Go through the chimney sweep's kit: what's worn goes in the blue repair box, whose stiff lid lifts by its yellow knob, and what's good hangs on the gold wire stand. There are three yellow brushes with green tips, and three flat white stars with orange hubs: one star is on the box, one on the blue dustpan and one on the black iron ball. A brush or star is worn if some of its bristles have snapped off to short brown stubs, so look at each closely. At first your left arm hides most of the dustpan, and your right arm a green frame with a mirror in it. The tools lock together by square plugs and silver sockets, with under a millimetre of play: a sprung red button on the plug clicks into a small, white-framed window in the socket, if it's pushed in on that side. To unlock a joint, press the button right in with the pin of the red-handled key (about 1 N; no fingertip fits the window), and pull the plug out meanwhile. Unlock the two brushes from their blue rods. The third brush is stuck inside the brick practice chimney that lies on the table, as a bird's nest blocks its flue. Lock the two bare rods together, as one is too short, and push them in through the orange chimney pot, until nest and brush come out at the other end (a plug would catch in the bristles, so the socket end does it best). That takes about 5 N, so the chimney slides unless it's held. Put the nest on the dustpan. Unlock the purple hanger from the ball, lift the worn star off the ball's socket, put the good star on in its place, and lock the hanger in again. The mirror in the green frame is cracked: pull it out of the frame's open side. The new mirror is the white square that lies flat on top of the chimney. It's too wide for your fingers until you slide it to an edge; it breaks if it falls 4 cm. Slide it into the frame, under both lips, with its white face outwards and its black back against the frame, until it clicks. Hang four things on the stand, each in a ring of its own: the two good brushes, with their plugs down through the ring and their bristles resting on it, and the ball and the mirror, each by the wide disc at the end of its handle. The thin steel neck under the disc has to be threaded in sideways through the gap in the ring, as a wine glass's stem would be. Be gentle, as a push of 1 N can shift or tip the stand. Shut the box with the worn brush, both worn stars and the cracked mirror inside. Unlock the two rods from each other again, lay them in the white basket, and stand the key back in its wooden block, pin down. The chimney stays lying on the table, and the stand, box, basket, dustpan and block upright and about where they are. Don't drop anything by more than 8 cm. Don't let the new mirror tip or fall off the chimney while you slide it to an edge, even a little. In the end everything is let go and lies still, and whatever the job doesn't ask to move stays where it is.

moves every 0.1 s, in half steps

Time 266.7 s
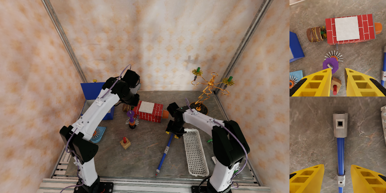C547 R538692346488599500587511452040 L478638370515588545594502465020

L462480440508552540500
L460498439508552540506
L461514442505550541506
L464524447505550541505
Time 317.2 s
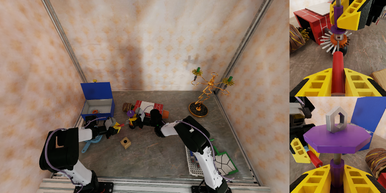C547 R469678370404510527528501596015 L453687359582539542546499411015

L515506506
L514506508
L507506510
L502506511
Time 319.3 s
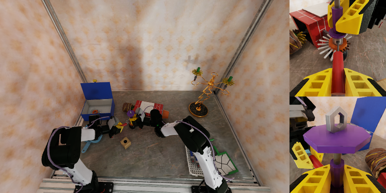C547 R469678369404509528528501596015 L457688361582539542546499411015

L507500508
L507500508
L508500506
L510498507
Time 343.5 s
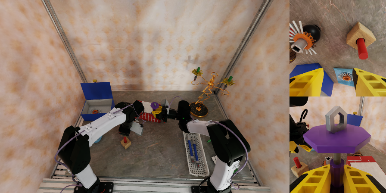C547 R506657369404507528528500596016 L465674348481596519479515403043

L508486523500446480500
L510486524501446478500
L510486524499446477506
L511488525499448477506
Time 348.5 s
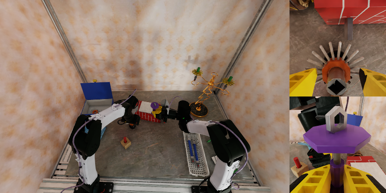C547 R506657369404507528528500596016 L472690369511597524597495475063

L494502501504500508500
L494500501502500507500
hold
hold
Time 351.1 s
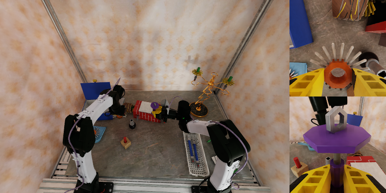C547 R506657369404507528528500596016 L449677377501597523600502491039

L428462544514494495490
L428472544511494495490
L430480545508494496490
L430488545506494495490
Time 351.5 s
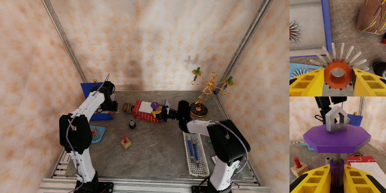C547 R506657369404507528528500596016 L435674383498596527600502500039

L429492543505494494490
L429490543506494495490
L431486544506494495490
L431486544506494495490
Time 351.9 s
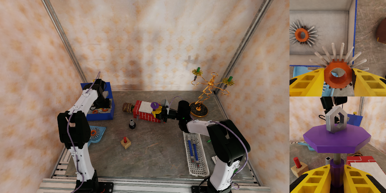C547 R506657369404507528528500596016 L422674389496596527600502509039

L431486544506494495490
L431488541506494495490
L429490540505494496490
L429492540505494496490
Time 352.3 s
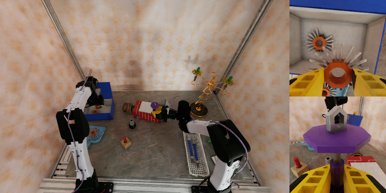C547 R506657369404507528528500596016 L408674396493596527599502517039

L432494539505494496490
L445520532504498495490
L458544524504500495490
L474562516504504495490
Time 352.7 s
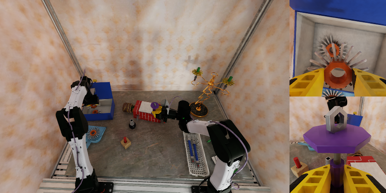C547 R506657369404507528528500596016 L398679399492596525597503523039

L483566517506506495490
L487562521509508494490
L490542527512508497490
L489532529514506498490
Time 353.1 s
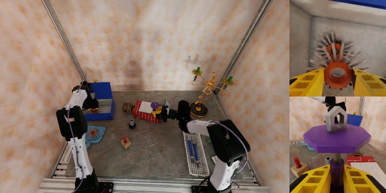C547 R506657369404507528528500596016 L396688398493597523597502522039

L490526527514506498490
L491526523512506497490
L490526520511506495490
L490524520510506497490
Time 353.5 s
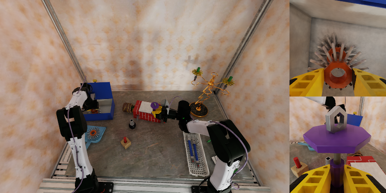C547 R506657369404507528528500596016 L395691399492597525597502522039

L491522519510506497490
L494522518510506497490
L494522515510506497490
L494518515510506497490
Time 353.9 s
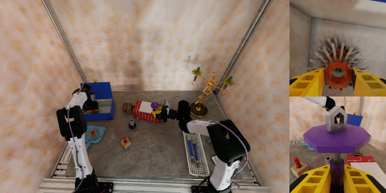C547 R506657369404507528528500596016 L394694399492597525597502522039

L495514516510506497490
L497508518510506497490
L500506517508506496490
L501506516508506496490
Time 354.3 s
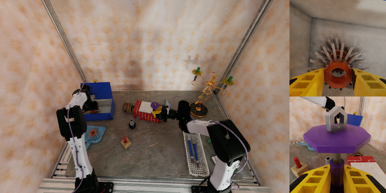C547 R506657369404507528528500596016 L393695399492596525597502522039

L499506514508506496490
L501502513507506498490
L500500510506504499490
L501500506
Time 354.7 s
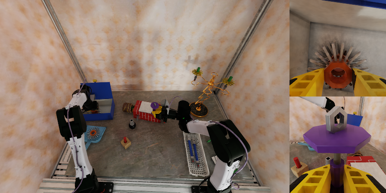C547 R506657369404507528528500596016 L393695401494596528598500520039

hold
hold
hold
hold
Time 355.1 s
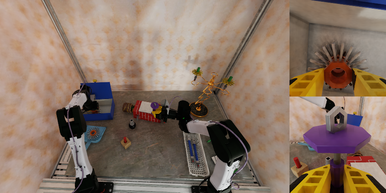C547 R506657369404507528528500596016 L393696401494596529598500520039

L501500498500500500514
L501498498500500500511
L501498498500500500508
hold
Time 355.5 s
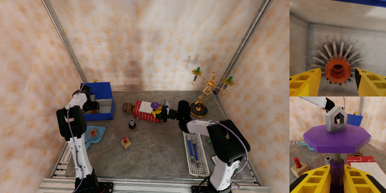C547 R506657369404507528528500596016 L393696401494596529598500520050

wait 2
L508450493
L516404485
L524366468500502500500
L525334456503504500500
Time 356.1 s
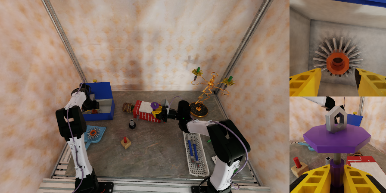C547 R506657369404507528528500596016 L394690399495596526598500520050

L521356461504504501504
L522400442504508501500
L523454420500514500500
L525486404496518499500
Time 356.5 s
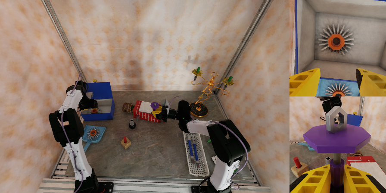C547 R506657369404507528528500596016 L397680388496597525599500516053

L519494417503520500500
L513494435510520503500
L506496438513520502500
L503488462515516503500
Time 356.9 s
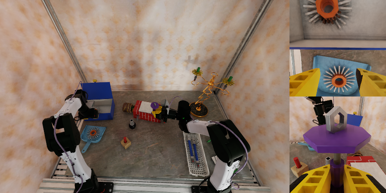C547 R506657369404507528528500596016 L400686373500598520600498507053

L502490464515516503508
L505496459515518503508
L507502443513518502505
L503494458513516502500
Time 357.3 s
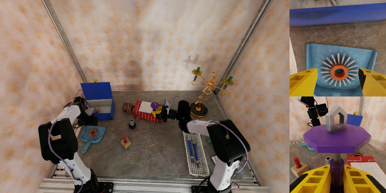C547 R506657369404507528528500596016 L402691363502598520600498500061

L501496478515512503500
L500500490515510503500
L503506490510510503500
L500502493510508503500
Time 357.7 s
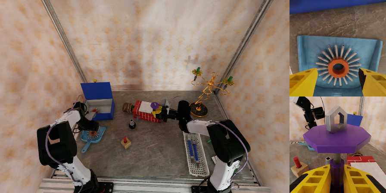C547 R506657369404507528528500596016 L402695359503598521600498495061

L498494499512506504500
L497490500513504502500
L497488500512504501500
L497488500510504503500
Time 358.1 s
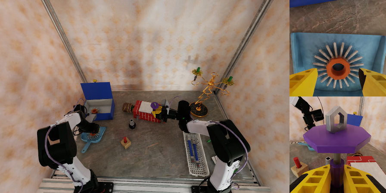C547 R506657369404507528528500596016 L402698357503598522600498493061

L498488499509504501500
L500488497509504501500
L500484500509502501500
L499480504510500503500
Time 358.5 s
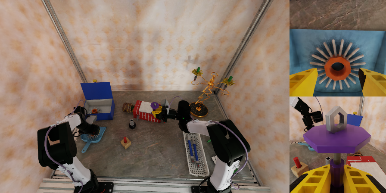C547 R506657369404507528528500596016 L402700356504598522600498491061

L500476507510500503500
L499474509509500501500
L498474506509500501500
L498476506509500501500
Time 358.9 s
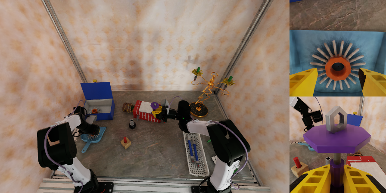C547 R506657369404507528528500596016 L402699356503597523600499491061

L499478504507500500500
L500488503
hold
hold
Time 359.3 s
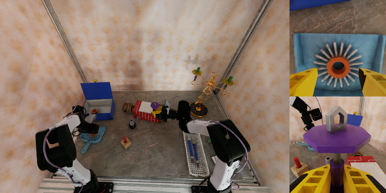C547 R506657369404507528528500596016 L402697357503596526600499491061

hold
L500510497498486499500
L501518496498474499500
L501518496498472499500
L498518499499476502500
L493518502499482504500
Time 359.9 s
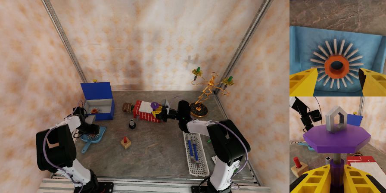C547 R506657369404507528528500596016 L403699356503596526600497500061

L493520502501486506500
L494524501498488506500
L494526501498490506500
L495520504498492506500
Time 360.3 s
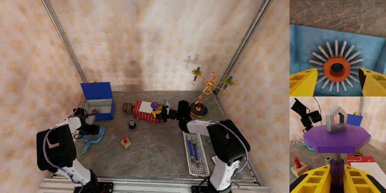C547 R506657369404507528528500596016 L403701356502596528600496503061

L494520501496492505500
L496518499494494505500
L497518498494494505500
L497518498494494505500
